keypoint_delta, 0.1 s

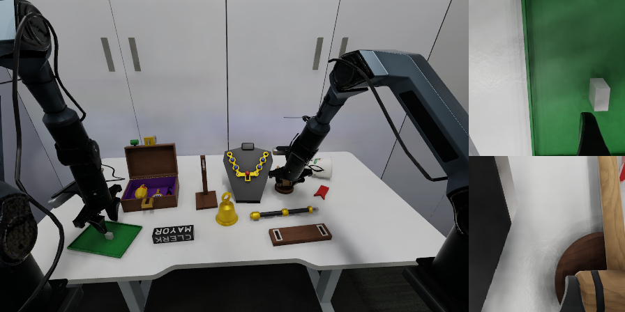R 187 469 654, -4 87 49, 100 0 7, 48. L -345 448 432, 0 100 0, 19 0 98, 37. Camera 505, 0 48 88, 100 0 0

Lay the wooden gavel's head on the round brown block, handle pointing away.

R501497501544499505456499498 L500500500501500504499500496
